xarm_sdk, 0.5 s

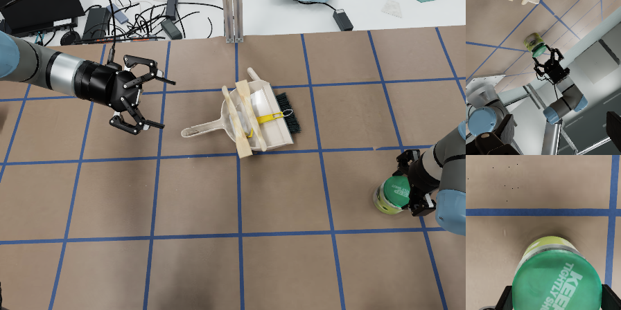R 397 -408 78, 0 0 -100, -100 -1 0, 83. L 521 127 317, -23 -94 -27, 75 -34 57, 88. Camera 178 -17 824, 41 4 -91, -2 -100 -5
right.set_servo_cartesian([397.0, -408.3, 77.7, 180.0, 0.0, -89.6])
right.set_gripper_position(809)
left.set_servo_cartesian([520.9, 127.5, 317.3, 115.2, 51.0, 6.5])
left.set_gripper_position(850)

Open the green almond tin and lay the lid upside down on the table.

right.set_servo_cartesian([397.9, -409.2, 88.4, 180.0, -0.1, -89.6])
right.set_gripper_position(415)
left.set_servo_cartesian([520.9, 127.5, 317.2, 115.1, 51.0, 6.6])
left.set_gripper_position(847)
